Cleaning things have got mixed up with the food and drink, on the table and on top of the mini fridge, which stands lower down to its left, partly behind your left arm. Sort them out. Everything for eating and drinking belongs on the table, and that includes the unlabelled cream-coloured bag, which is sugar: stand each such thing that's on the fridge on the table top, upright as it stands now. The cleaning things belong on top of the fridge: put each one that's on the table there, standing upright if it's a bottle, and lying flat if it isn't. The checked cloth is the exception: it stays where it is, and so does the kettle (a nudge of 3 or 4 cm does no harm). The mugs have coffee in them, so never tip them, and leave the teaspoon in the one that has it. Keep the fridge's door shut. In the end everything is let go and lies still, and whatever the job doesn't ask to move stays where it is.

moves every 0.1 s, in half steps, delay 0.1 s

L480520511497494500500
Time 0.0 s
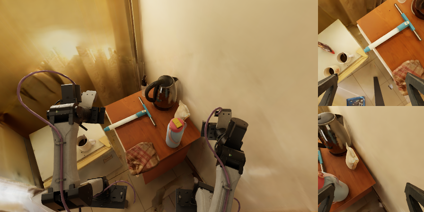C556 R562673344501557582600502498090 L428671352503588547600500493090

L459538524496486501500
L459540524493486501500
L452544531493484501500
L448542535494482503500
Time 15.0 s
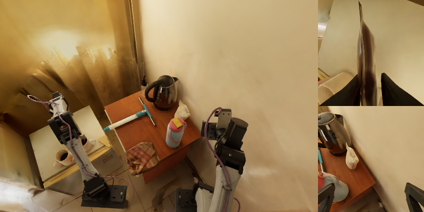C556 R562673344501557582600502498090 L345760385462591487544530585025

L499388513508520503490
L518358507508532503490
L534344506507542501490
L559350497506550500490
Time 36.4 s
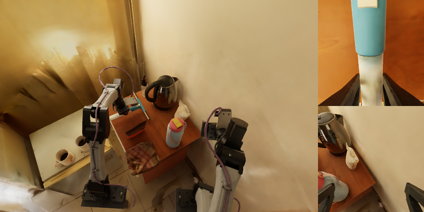C556 R562673344501557582600502498090 L449736393513599505547498412027

L499488507
L497488508
L496488507
L496486507
L499488507
L499488507
L499486507
L496488507
L496486507
L497488508
L470468516504498499490
L442448524
L415442520504494499490
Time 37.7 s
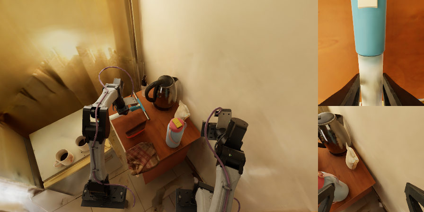C556 R562673344501557582600502498090 L447734395514599505547498412027

L401448509503492500490
L404462489497492500490
L436472485
L441474486500498500490
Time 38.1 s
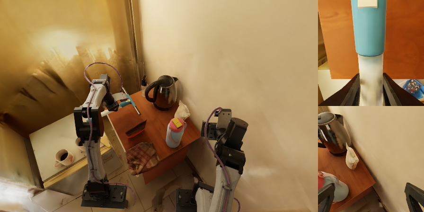C556 R562673344501557582600502498090 L431729396513599506553498415027

L434478485503496500490
L421478480504494499490
L433478482504496499490
L428480479504494501490
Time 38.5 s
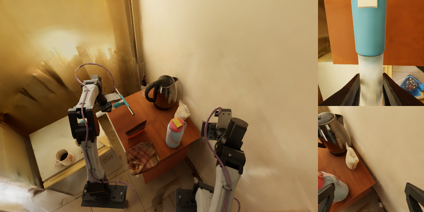C556 R562673344501557582600502498090 L421731393514599505557496418027

L429478480507494501490
L422480476507494501490
L441474486510496501490
L431474490511494503490
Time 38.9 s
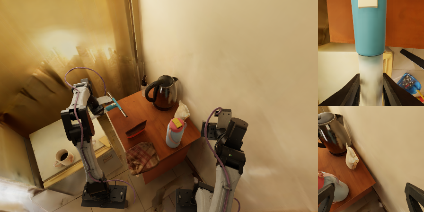C556 R562673344501557582600502498090 L410733389514599503561494421027

L428478490513494504490
L418486486511492503490
L435486489511496503490
L431490490510494504490
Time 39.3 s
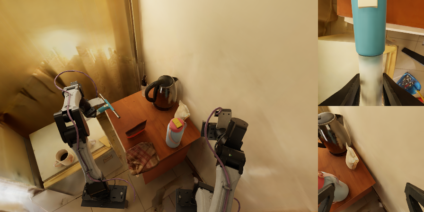C556 R562673344501557582600502498090 L399734386513599506565496424027

L432500489508494503490
L424510486507492501490
L442512490504494501490
L435524489504494501490
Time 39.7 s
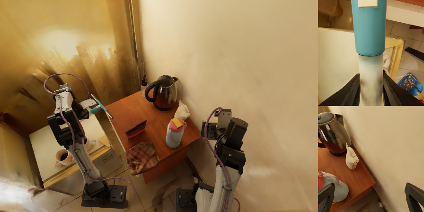C556 R562673344501557582600502498090 L388735383512599508569497428027

L431530490504494501490
L419532493506492503490
L435520500506494503490
L429520500507492504490
